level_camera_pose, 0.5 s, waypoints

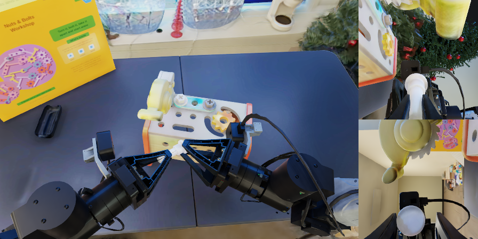R 23 408 206, -90 -9 43, -9 100 4, 38. L -25 401 185, 75 4 66, 11 -99 -6, 12. Camera 631, 1 83 56, 100 -1 0
R506602301410491543491600504038 L494600296575504566511401494012

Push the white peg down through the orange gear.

R505600302410489542490599505038 L494600296575504566511401494001
